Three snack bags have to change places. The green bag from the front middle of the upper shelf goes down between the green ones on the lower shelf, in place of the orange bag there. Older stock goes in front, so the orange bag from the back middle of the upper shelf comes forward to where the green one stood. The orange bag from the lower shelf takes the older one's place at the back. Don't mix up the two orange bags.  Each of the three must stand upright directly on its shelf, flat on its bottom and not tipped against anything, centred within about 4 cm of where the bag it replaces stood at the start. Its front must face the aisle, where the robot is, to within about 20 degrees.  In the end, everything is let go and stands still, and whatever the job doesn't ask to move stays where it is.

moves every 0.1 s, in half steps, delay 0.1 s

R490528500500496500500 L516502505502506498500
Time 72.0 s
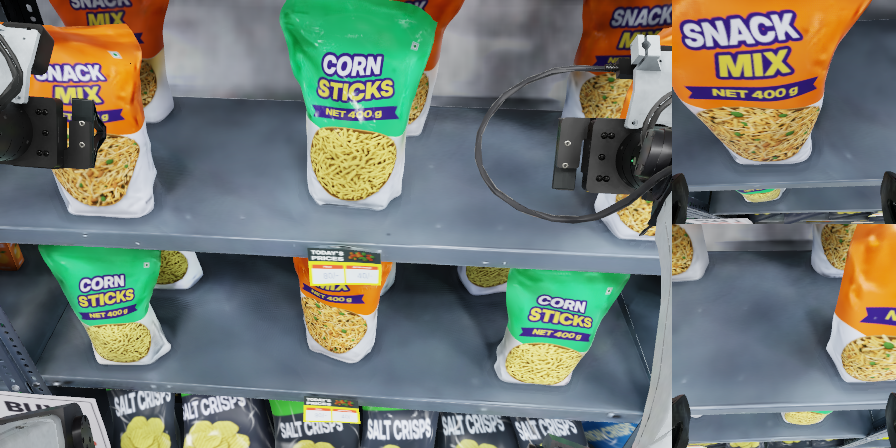C542 R573588377508551586600497492098 L425587389506552585600503491098

R482558503500490500500 L532506508504512496500
R480568503498490502500 L537508510504514494500
R472566503500484500500 L539506512504514494500
R464564504504480500500 L541502514504514492500
R460576504502478502500 L545504514506516492500
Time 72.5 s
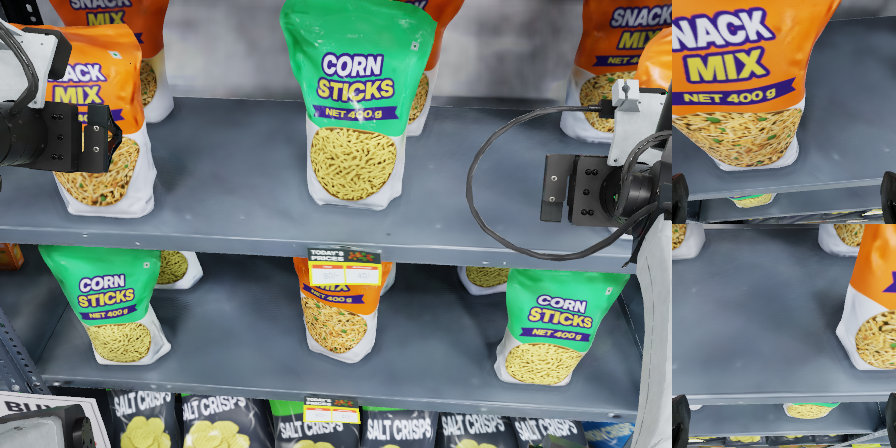C542 R572602378505552585600498495098 L431589391513552585599502484098

R464556504500482502500 L535502510504512492500
R464556504502480502500 L536504508504514492500
R462560506504480500500 L541502510503516490500
R458578502502478502500 L547504510503518490500
R464558502500480502500 L536504508504514492500
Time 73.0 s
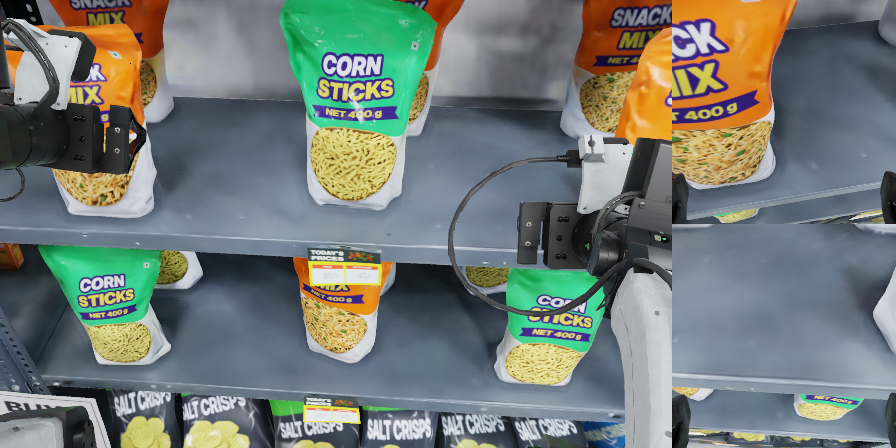C542 R567617379498552585600498504098 L437590393521549584597500476098

R464556502500480502500 L536504508504514492500
R460558506504478500500 L541502510504516492500
R456578502502476502500 L547504512504518492500
R464560500500480502500 L538504508504514492500
R462560500500480502500 L538504508504514492500
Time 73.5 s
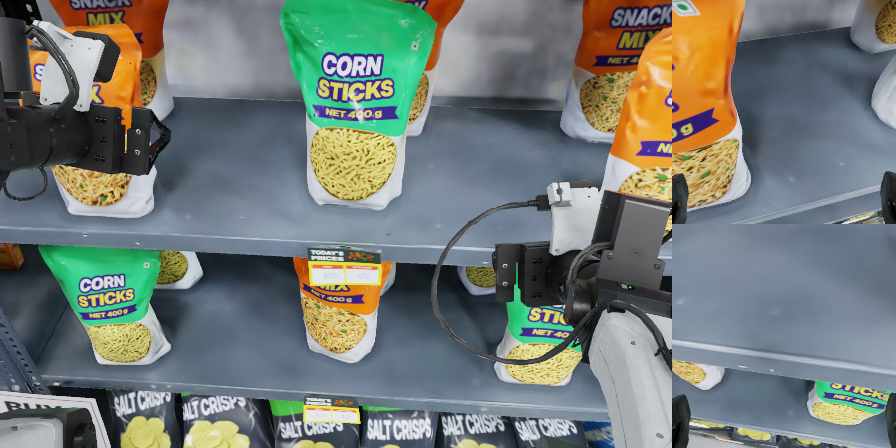C542 R562631379490551585599499512098 L443592395529547583595498468098

R460562506502478500500 L540504508504516492500
R456582502498476502500 L547504510504518492500
R464564498496480502500 L536504506502514492500
R462562498498480500500 L541504510504516492500
R458564506502476500500 L547504514506520492500
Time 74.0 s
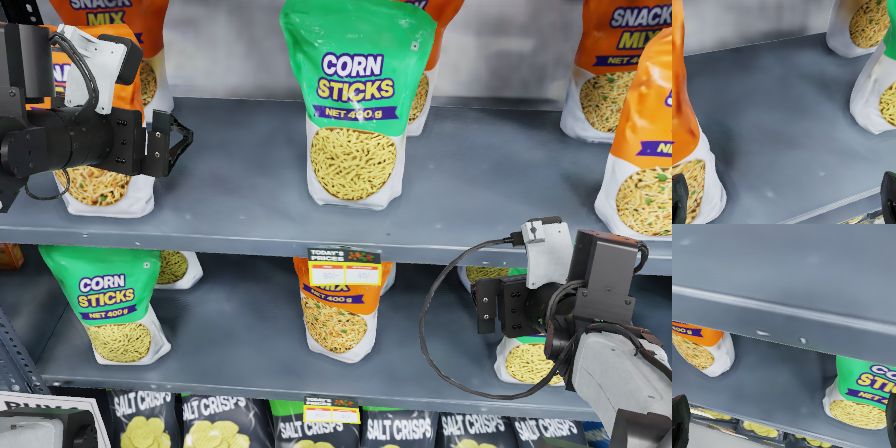C542 R558643381483550585598498521098 L449592397537543582592496461098

R460560502500478500500 L545508512504520492500
R458572498492478500500 L551510513502522492500
R456566502498476500500 L557506517506524492500
R454570508498474500500 L563508521506528492500
R454578502494474500500 L563512521506528492500
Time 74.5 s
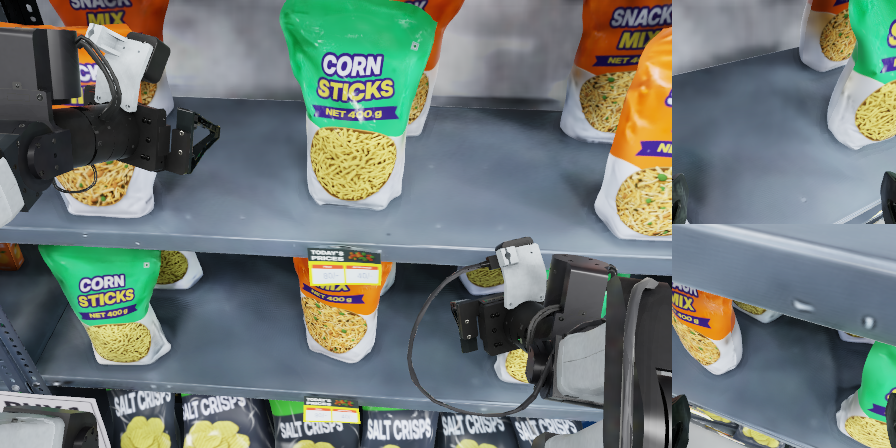C542 R553656384475549584595496531098 L458593402548538579586496449098

R452576504496474498500 L563512521506528492500
R452574506498474498500 L563510521506530492500
R450578510498474500500 L559510521506530494500
R449576519498474500500 L559510521506530494500
R459548520500480500500 L545504510506524496500
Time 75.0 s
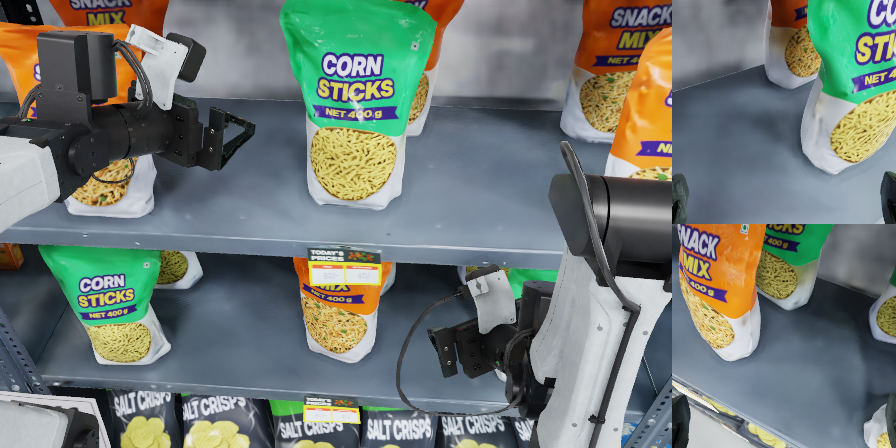C542 R546672387465550579590495543098 L469596409561533572577494437098

R459540528504482502500 L538500506508522496500
R458540540508482504500 L535492510510522496500
R452556546506482506500 L537498512510524496500
R448552551506484510500 L537500514508524498500
R447544557507484512500 L535490514510524498500
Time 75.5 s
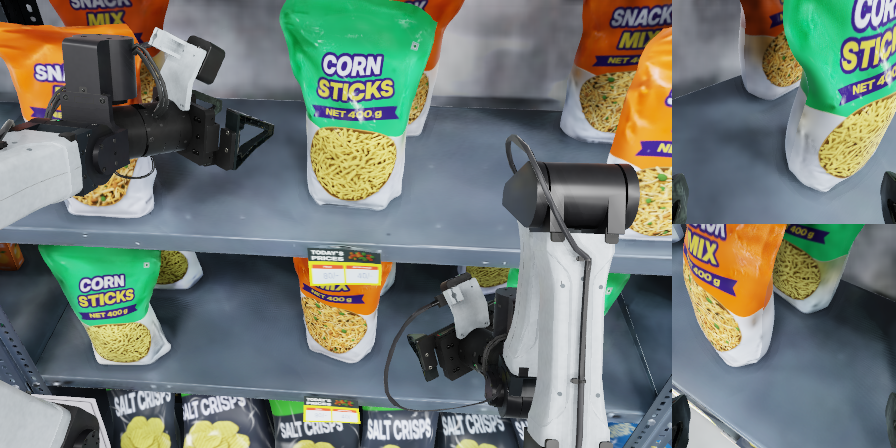C542 R540683396459547578586493550098 L474599413569529566571493430098

R447536559505486514500 L533484514512522495500
R458522544505490512500 L529474513514520495500
R458516536503492514500 L525470511514518495500
R460512532503492514500 L523470511514518497500
R460508532505492514500 L521470511514518497500
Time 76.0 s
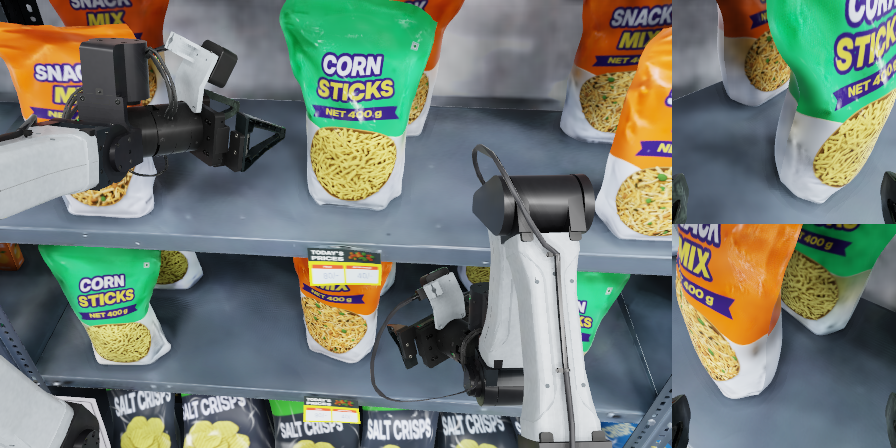C542 R533689407453542578584495553098 L478601416575527560564493424098

R465506528503494512500 L519472511514516497500
R469506522503494512500 L518472509514514497500
R471506517500494510500 L516474507512512497500
R476508509500494508500 L512474505512512497500
R480504503500494506500 L514472509514514497500
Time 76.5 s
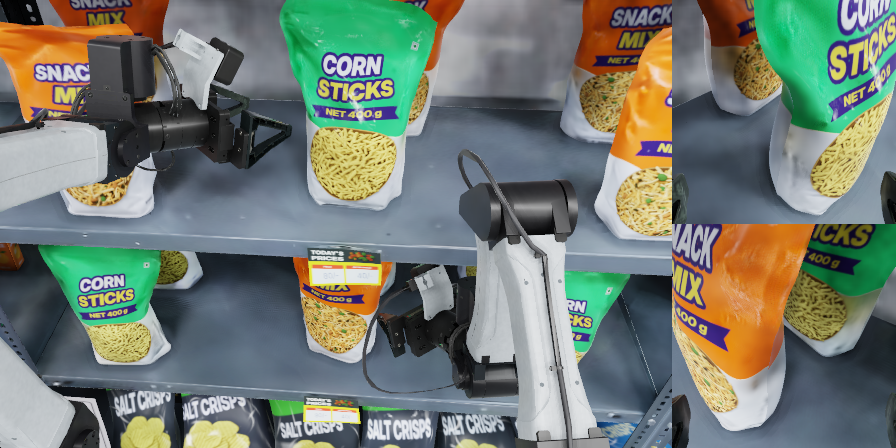C542 R530689412451537579584497554098 L480601417578525557560494420098

R482506499498494504500 L519472511514516497500
R484502499498494504500 L519474513514516495500
R484502499500494504500 L517474513514518495500
R484502497500494504500 L512476509512514497500
R486502497500496504500 L508474506512510497500
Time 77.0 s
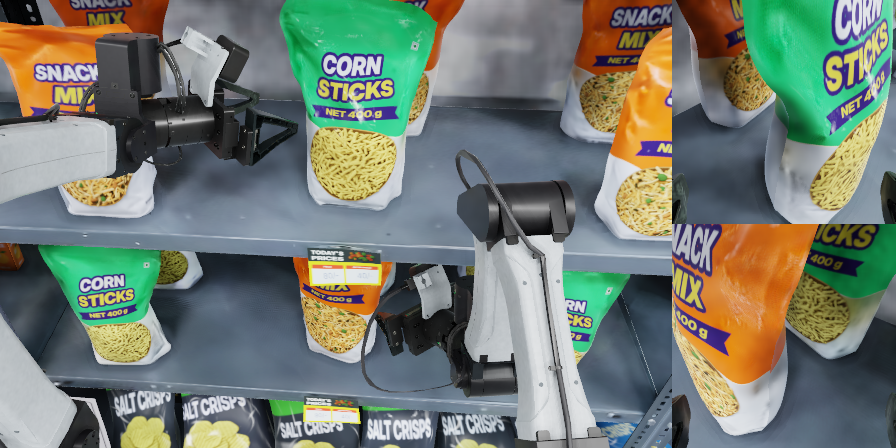C542 R529690412450537578584498555098 L482601420583522552554494416098

R490502497 L504472504512508497500
R496500500 L502474504510506500500
L502476504510506500500
L502476506510504500500
L500484504506504500500
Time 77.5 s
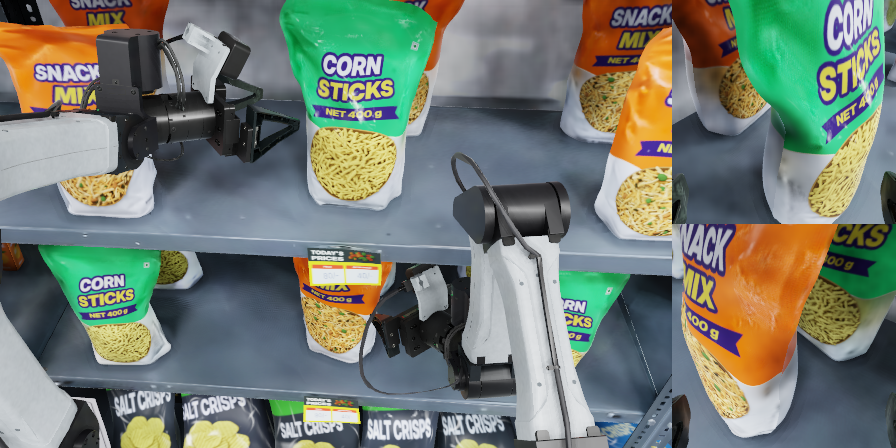C542 R527690412448536577583500556098 L483598420584520551552497415098

L500492502
L500494502
hold
hold
hold
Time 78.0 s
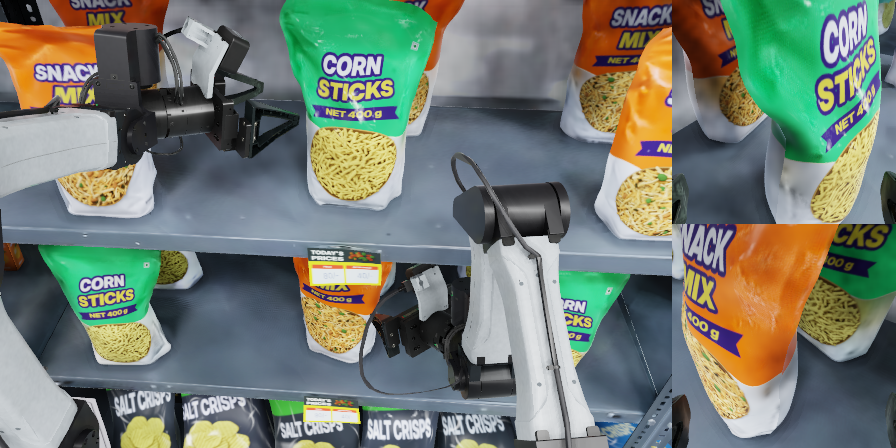C542 R527690412448536577583500556098 L483597420585519550551498414098

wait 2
R483494519502502502500 L524500507500502500500
R464488538506502504500 L549500514500504498500
R448486551508504506500 L565500519500504500500
R449490553508508508500 L571504516498504500500
R456498548506510508500 L563500519
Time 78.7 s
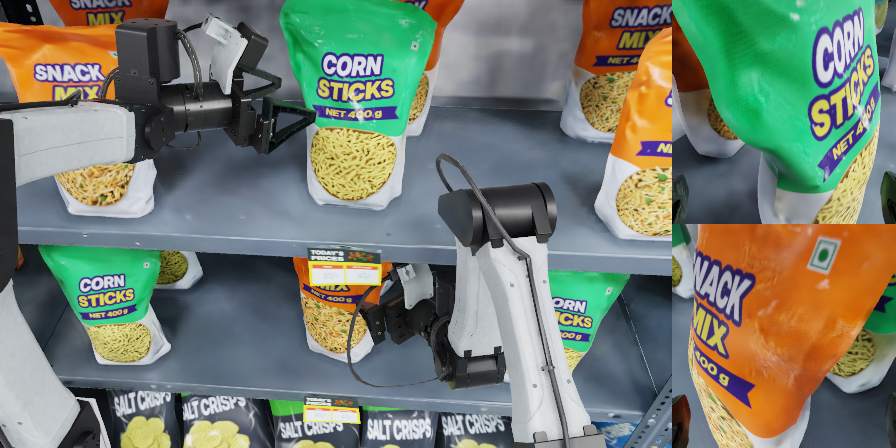C542 R519687419445529578581498558098 L492597423587519546547500412098

R462502548506512508500 L557500519
R470504544506510506500 L549500518496494498500
R474504539506510506500 L545500516496492498500
R482502533504510504500 L537502514496492498500
R483502529504508504500 L533502514496494498500
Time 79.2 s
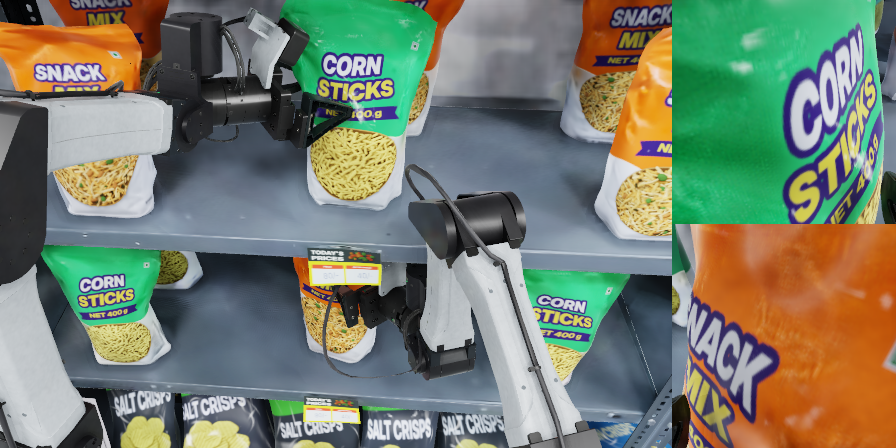C542 R510687427445522580582499557098 L502597425587519545546501411098

R491500520502508502500 L521502511496494498500
R501504512500508500500 L512502507496494498500
R504504506498508500500 L506500504496494498500
R504506506498506500460 L506500502496496498460
R504506506498506498460 L506500502496496498460
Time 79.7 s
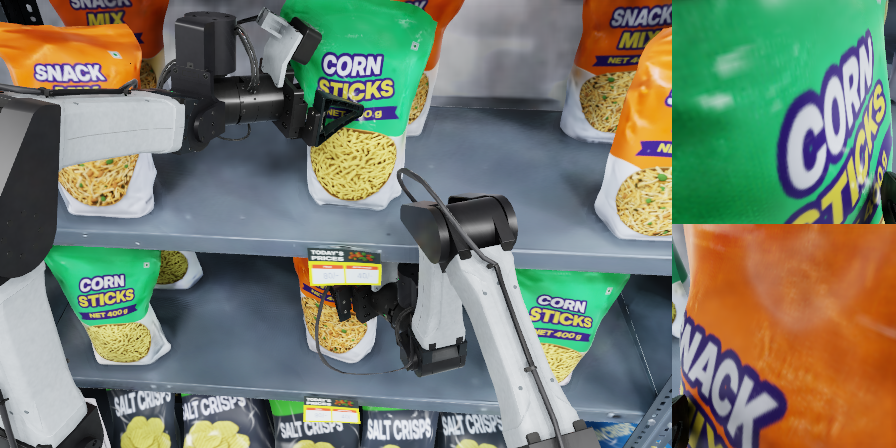C542 R508686429444519581582500557078 L505597426588518545545500411078

R510508505498508496460 L504502504496494500460
R516512503498508494460 L497512510498490504460
R516512503500508494460 L493512510498492504460
R514512503500508494460 L494510508500492504460
R514512503500506494460 L494510508500494504460
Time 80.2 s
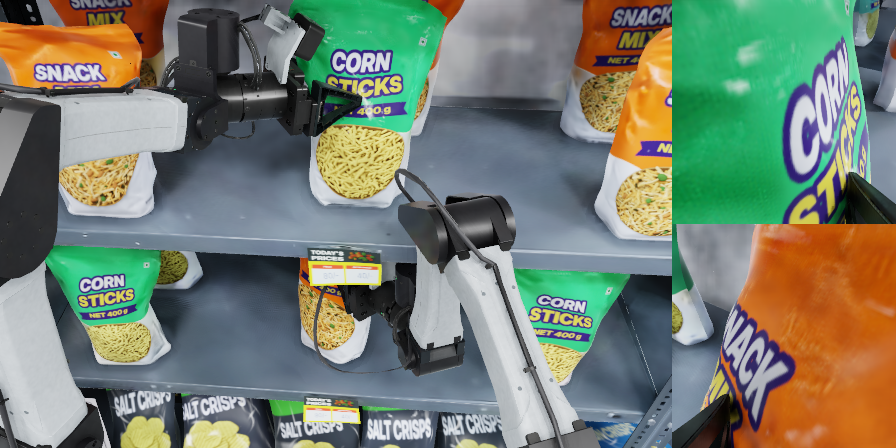C542 R507686429444518581582502557057 L506596425588517544545498411063

R514512503500506494460 L494510508500494504490
R512502501500506494490 L494502508500494504490
R510494500500506494490 L494494506500494504490
R510482498500506494490 L494484506
R510470496500504494490 L496474502
